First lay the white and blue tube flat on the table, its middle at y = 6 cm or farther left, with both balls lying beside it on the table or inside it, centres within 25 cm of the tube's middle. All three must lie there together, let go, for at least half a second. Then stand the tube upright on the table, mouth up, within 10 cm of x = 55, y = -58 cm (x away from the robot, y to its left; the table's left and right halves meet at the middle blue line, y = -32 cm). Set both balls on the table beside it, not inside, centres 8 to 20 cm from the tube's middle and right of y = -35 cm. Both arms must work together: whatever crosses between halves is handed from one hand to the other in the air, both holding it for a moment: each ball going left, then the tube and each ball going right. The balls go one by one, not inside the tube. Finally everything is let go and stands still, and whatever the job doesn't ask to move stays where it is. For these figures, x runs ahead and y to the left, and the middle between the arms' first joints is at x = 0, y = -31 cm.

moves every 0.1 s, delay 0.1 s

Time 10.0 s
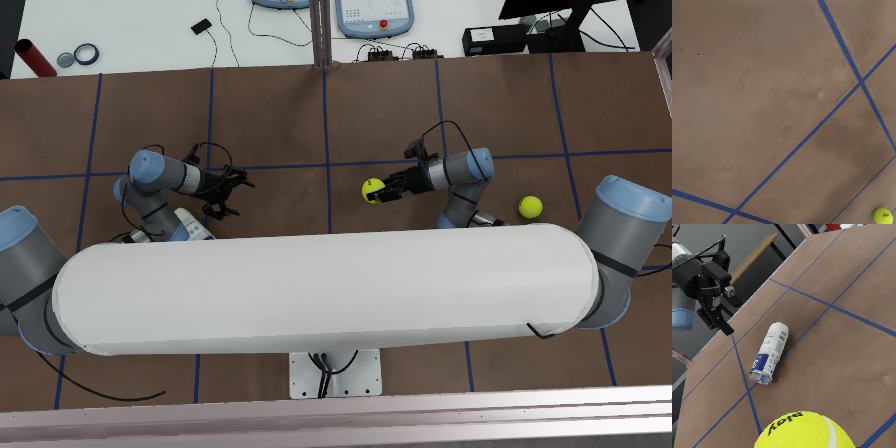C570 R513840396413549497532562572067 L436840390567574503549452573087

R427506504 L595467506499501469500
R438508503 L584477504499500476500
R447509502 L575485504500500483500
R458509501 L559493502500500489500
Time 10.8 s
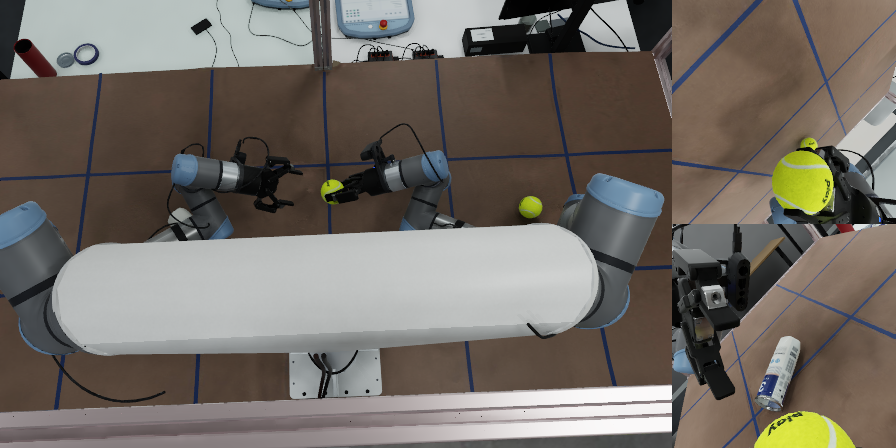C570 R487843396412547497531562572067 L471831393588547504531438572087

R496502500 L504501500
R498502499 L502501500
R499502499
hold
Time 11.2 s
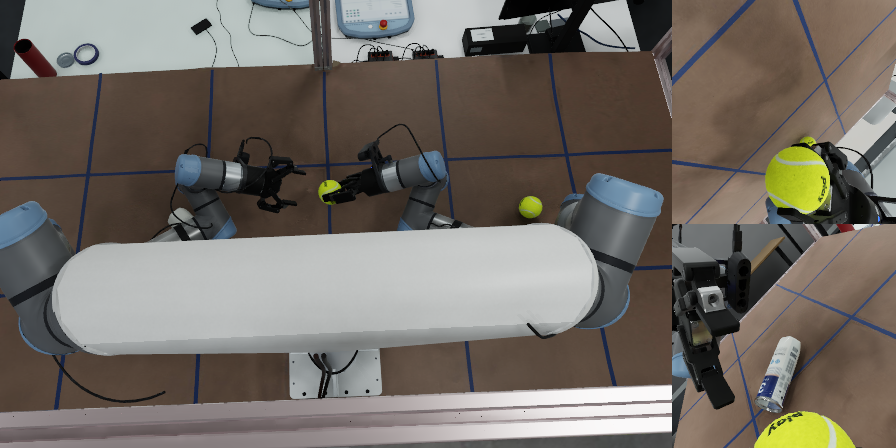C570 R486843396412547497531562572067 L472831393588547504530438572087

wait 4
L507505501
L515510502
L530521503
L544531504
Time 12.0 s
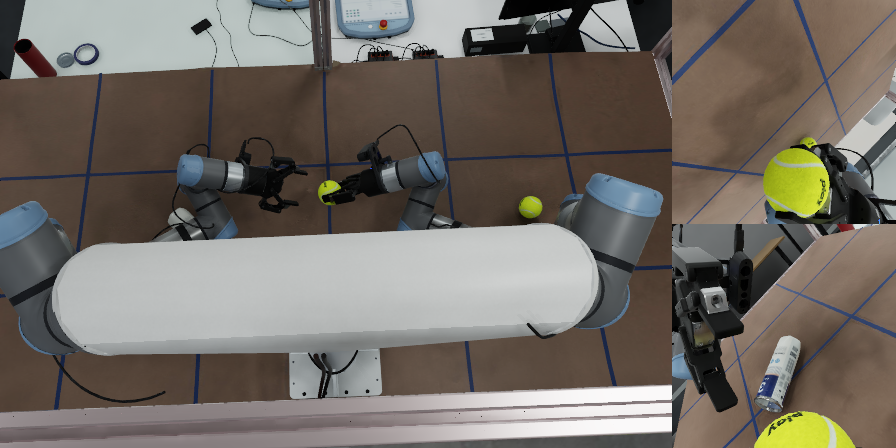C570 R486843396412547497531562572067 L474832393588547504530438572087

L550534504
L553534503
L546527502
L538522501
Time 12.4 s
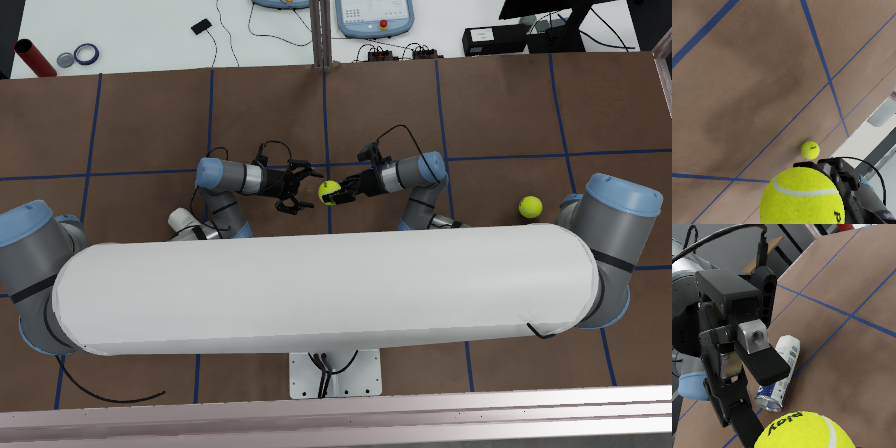C570 R486844396412547497531562572067 L484840395588547504530438572087

L526514500
L516508500
L508504500500500500460
L503501500500500500460
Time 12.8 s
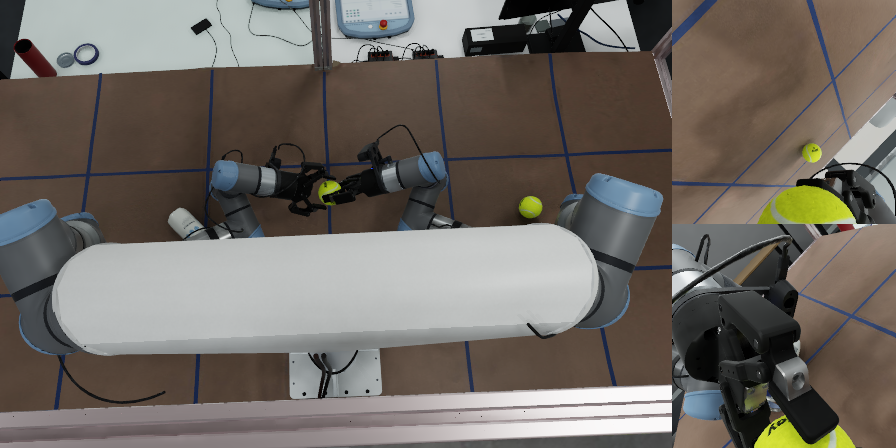C570 R486843396412547497531562572067 L492844395588547504531438572087

L501500500500500500460
L500499500
L499499500500500500460
L499499500500500500460
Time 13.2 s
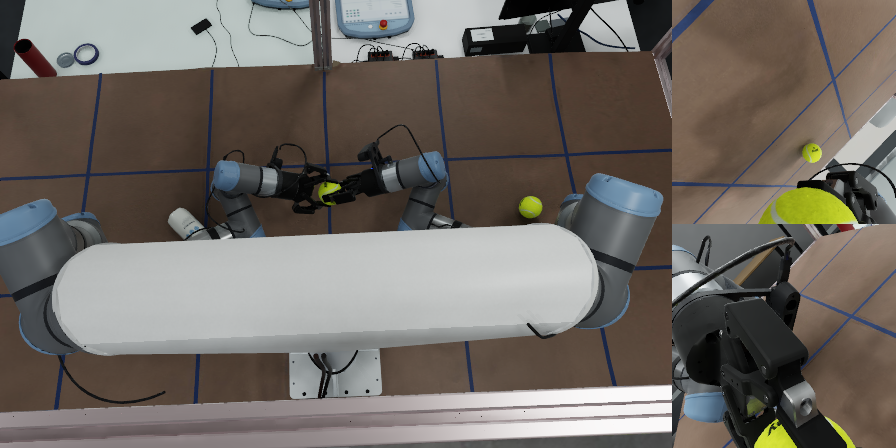C570 R486843396412547497531562572067 L492844395588547504531438572068

L499499500500500500460
R500499500500500500520 L499499500500500500460
R500499500500500500520
R501499500500500500520
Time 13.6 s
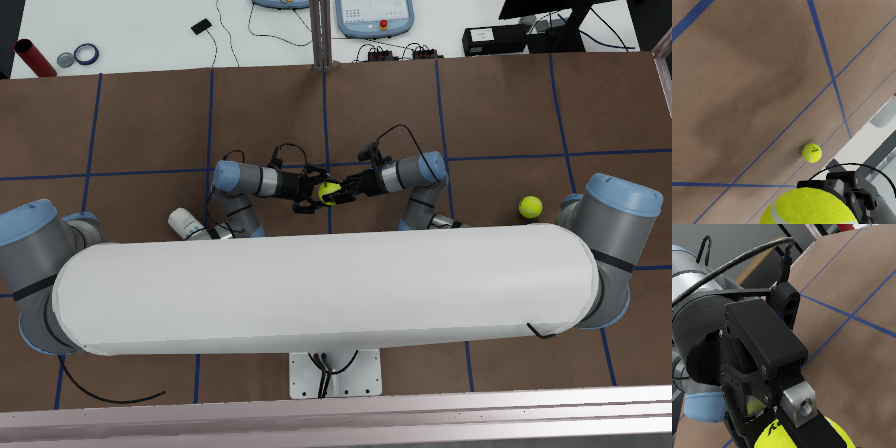C570 R486843396412547497531562572067 L492844395588547504531438572068

R501499500500500500520
R511495500500500500519 L492499500
R521492500 L484499500
R545489500 L466501500
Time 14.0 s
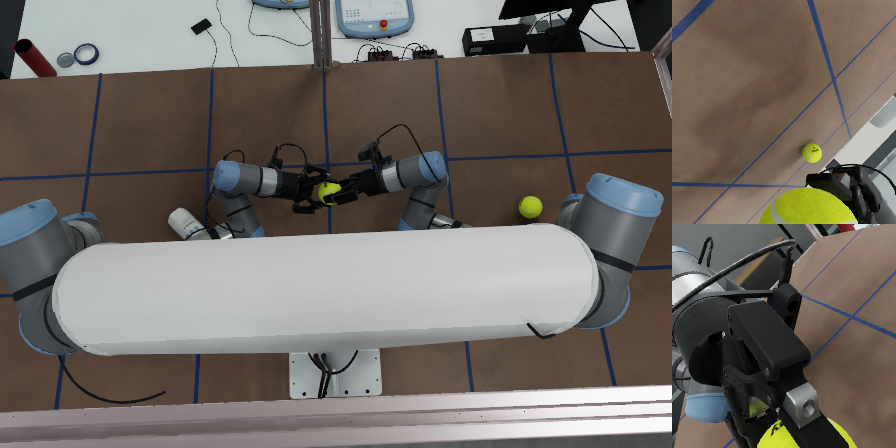C570 R487842396412547497531562572087 L492844395588547504531438572068

R566486500 L450501500
R588489499500500497500 L432505501500500508490
R602492499500500494500 L419509501500500515490
R612499498500500489500 L412514502500500525490
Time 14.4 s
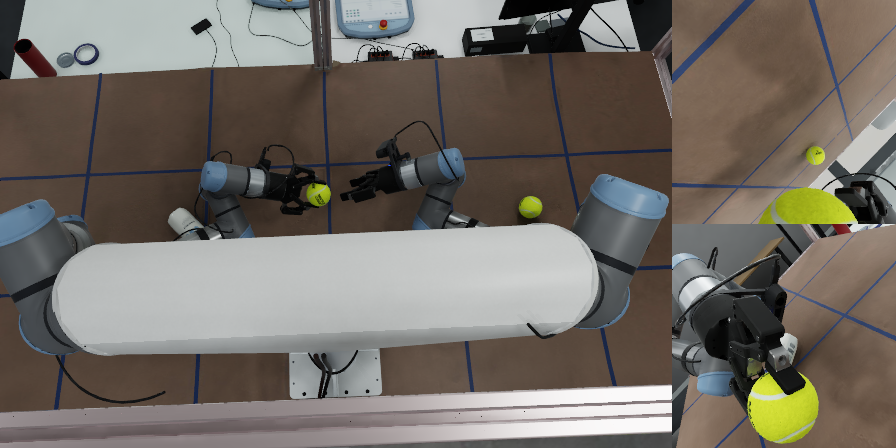C570 R501840397412548497531562572087 L482845395587549503532438572068

R617503498500500485500 L408518502500500532490
R619509498500500480500 L411522502500500536490
R620513498499500477500 L413524501500500538490
R620517497499500474500 L418527501500500540490
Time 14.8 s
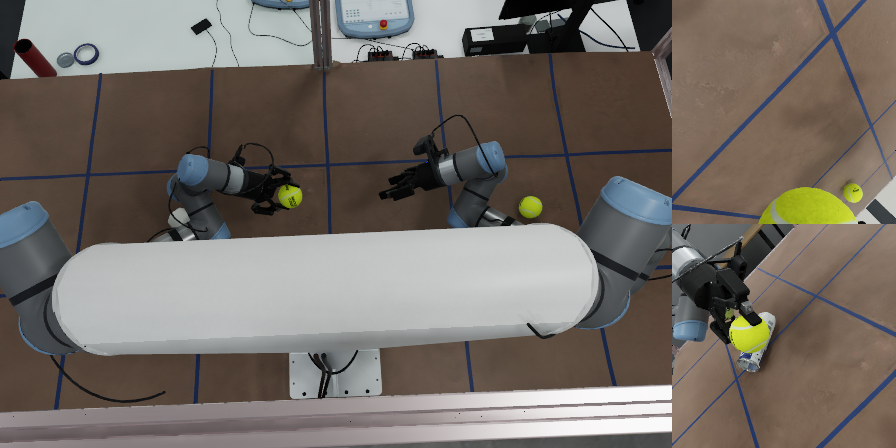C570 R528840398418558497538557573087 L461850395573568503545448573068

R620519497499500472500 L421530501499500540490
R620522496499500471500 L423535501499500541490
R620524496500500469500 L424539501499500541490
R620526496500500469500 L427545501500500540490
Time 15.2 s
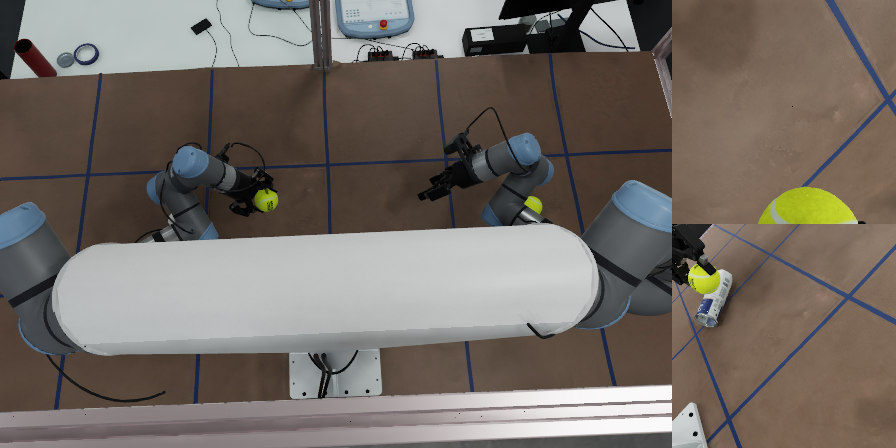C570 R557845399434575497550547573087 L442858395546589502560467573068

R620528496499500468500 L430550501500501538490
R620530496499500468500 L439554500500501534490
R620532495499500469500 L447556500500501529490
R619535495499500470500 L458555500500500521490
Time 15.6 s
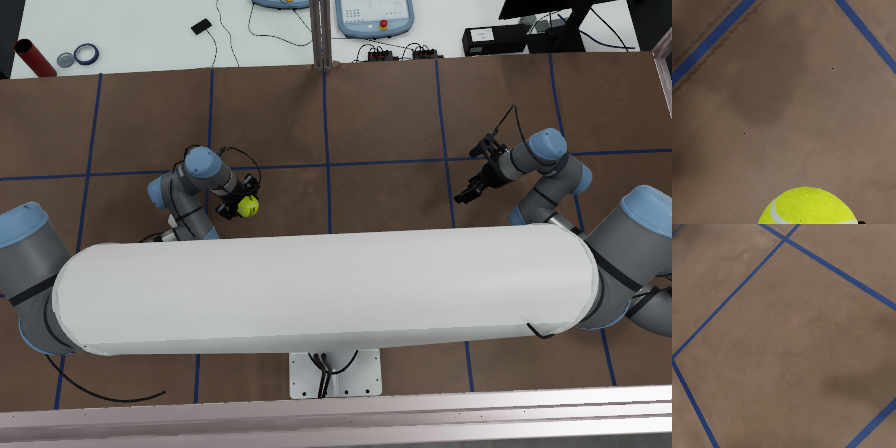C570 R589852400458591499561529573087 L424871395513599501567491573068

R619537495499500470500 L466555500500500515490
R617540495499500472500 L475551500500500509490
R616543496499500473500 L481548500500500505490
R610546496499500477500 L487542500
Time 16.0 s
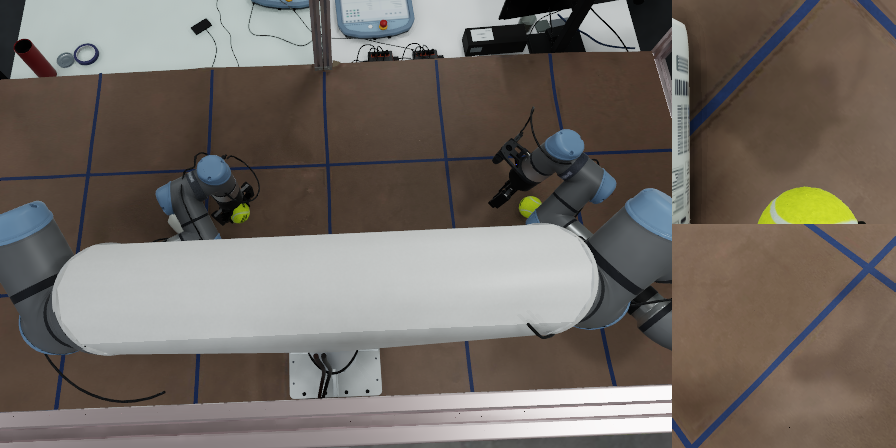C570 R613860400479598500566515574087 L417882394502600500568499573068

R605549496499500480500 L491537500
R589548496499500485500 L494530500
R575547496500500489500 L496524500
R554542497500500494500 L497517500
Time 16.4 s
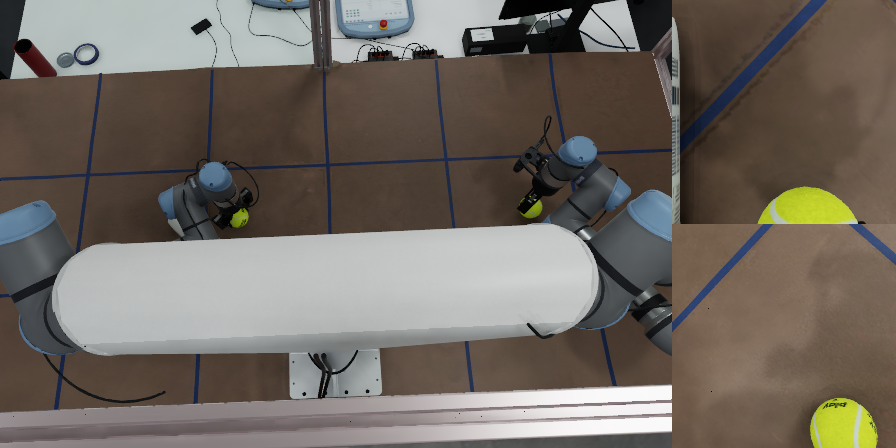C570 R637871400496600500568503574087 L415891394500600500568500573068

R538537498500500496500 L498511500
R523527498 L499506500
R514518498 L499503500
R508511499
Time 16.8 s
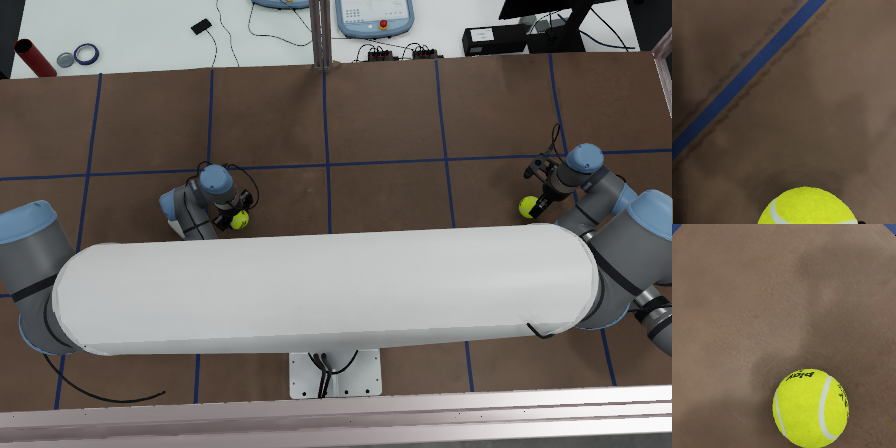C570 R648880401500600500568500574087 L414895394500600500568500573068

R504506499
R502504499
R501502499
hold
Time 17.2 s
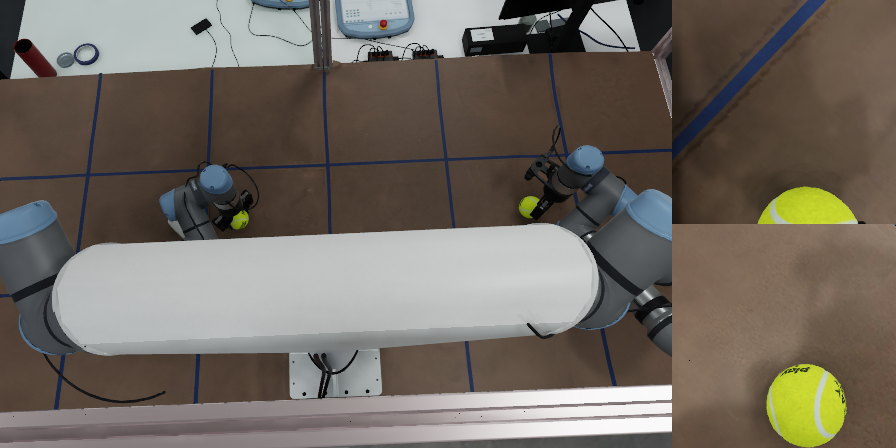C570 R649882400500600500568500574087 L414895394500600500568500573068

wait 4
R498508504 L501501500
R495516507 L501502500
R492526512 L501502500500500500520
R490533515 L501501500500500500520
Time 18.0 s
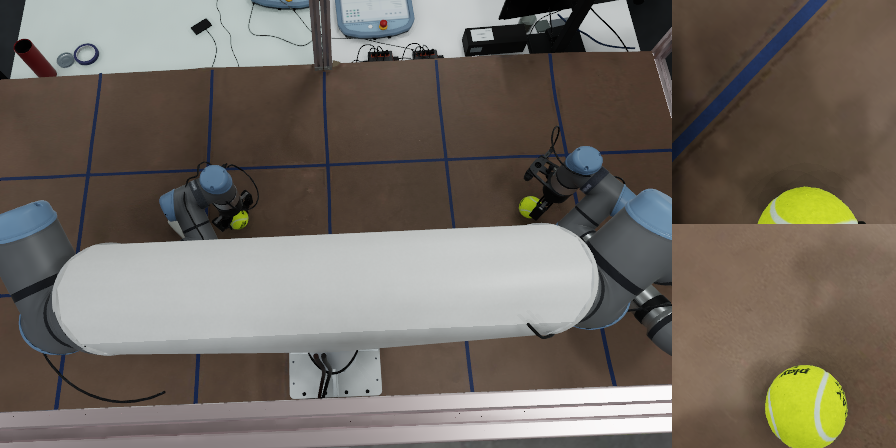C570 R649883401500600500568500574087 L414895394500600500568500573068

R491535513 L501500500500500500520
R492535511 L501499500500500500520
R495530507 L501491500500500500519
R496525504 L501484500
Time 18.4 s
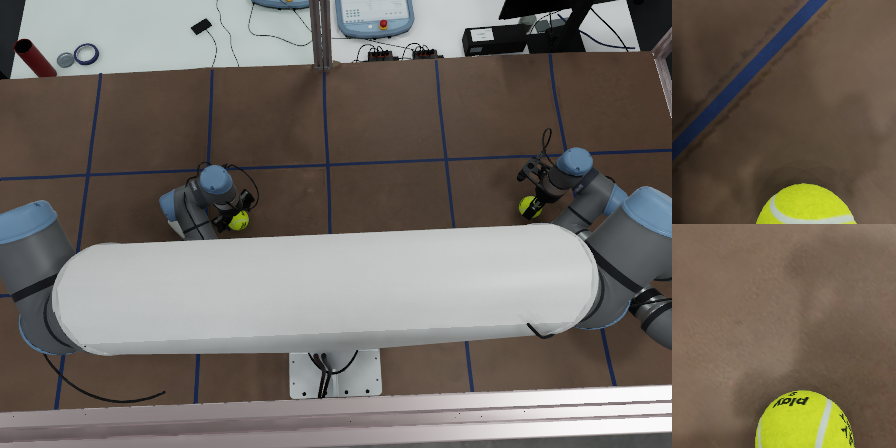C570 R647891404500600500568500574087 L414895394500600500568500573086

R498518502 L501466500
R498512501 L500452501
R499506501500500500460 L499444501
R499501501500500500460 L499440501
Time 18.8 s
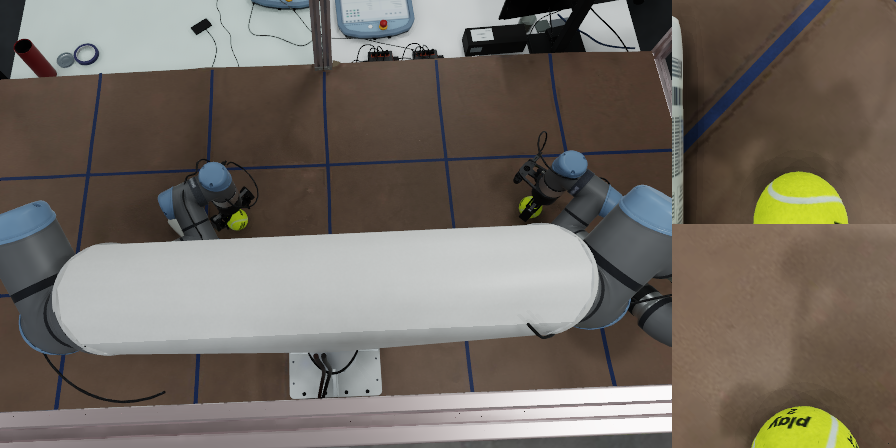C570 R646896404500600500568500574087 L415889394500600500568500573087

R499499501500500500460 L499446500
L499453500
R499499501500500500460 L499467500
R499499501500500501460 L500478500
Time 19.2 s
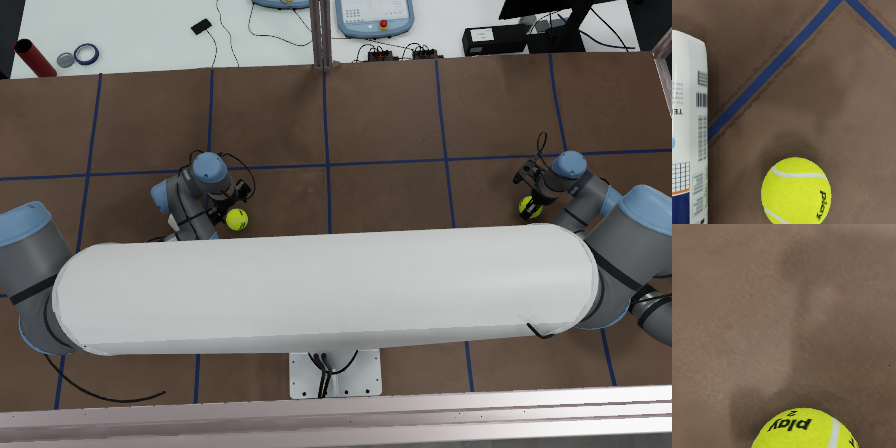C570 R646897404501600500568500573068 L414875394500600500568500573087

R499499501500500501460 L500487501
R499499501500500501460 L501493501
L501496501
L500497501
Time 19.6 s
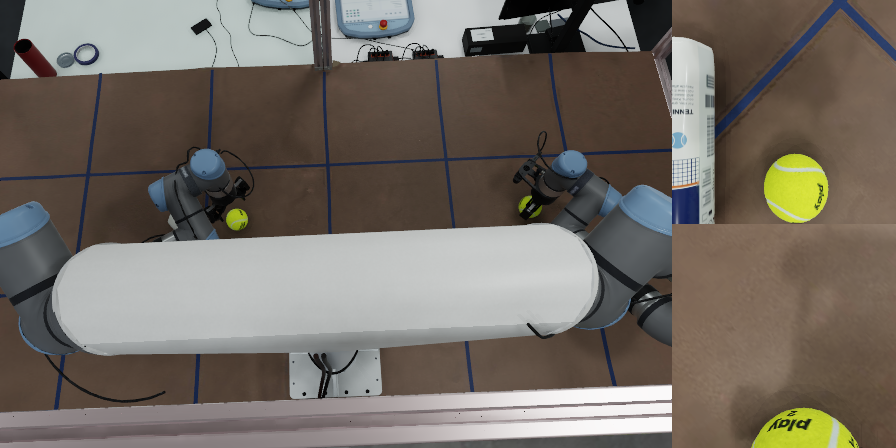C570 R646896405500600500568500573068 L414872394500600500568500574087

L500498501
hold
hold
hold
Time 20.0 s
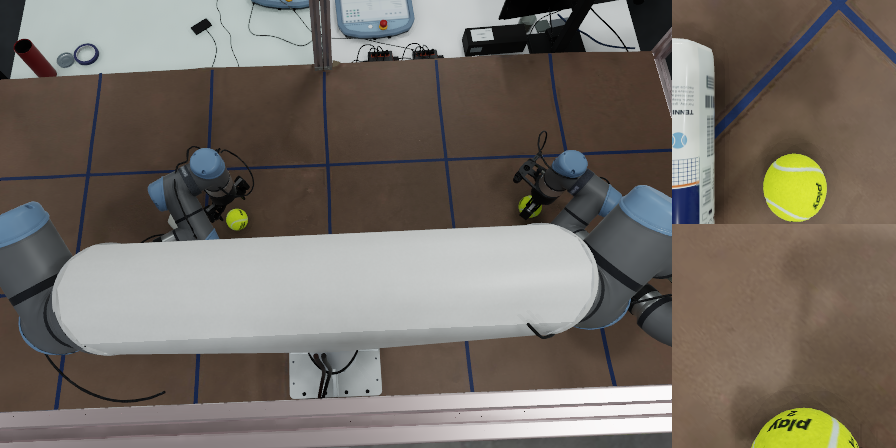C570 R646897405500600500568501573068 L414872395500600500568500573087

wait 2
R499490499 L502494499
R497481499 L504488499
R484461499 L514474498500500498500
R472445499 L523463498500500496500
R451435499500500505490 L538453497500500487500
R435430498500500509490 L549446497500500479500
